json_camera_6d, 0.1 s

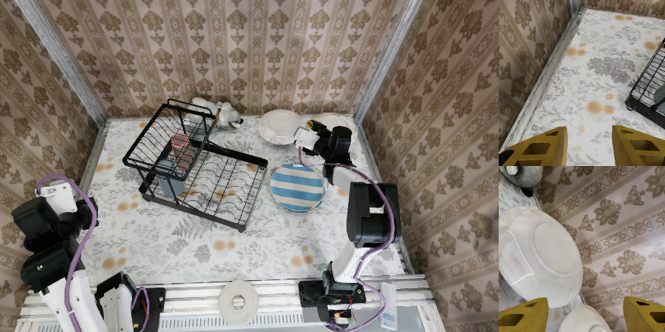R 201 -126 979, -42 -59 69, 42 -80 -43, 50. L -441 100 714, -29 -35 89, 94 -28 20, 30. Camera 924, 1 -56 -83
{"right": {"position": [0.201, -0.126, 0.979], "rotation": [-0.808, -0.109, -0.579, 0.415, -0.803, -0.428], "gripper": 0.050}, "left": {"position": [-0.441, 0.100, 0.714], "rotation": [-0.178, -0.897, -0.405, 0.941, -0.276, 0.198], "gripper": 0.030}}

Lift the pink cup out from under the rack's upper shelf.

{"right": {"position": [0.166, -0.105, 0.996], "rotation": [-0.739, -0.217, -0.638, 0.464, -0.850, -0.248], "gripper": 0.050}, "left": {"position": [-0.441, 0.100, 0.714], "rotation": [-0.178, -0.897, -0.405, 0.941, -0.276, 0.197], "gripper": 0.030}}
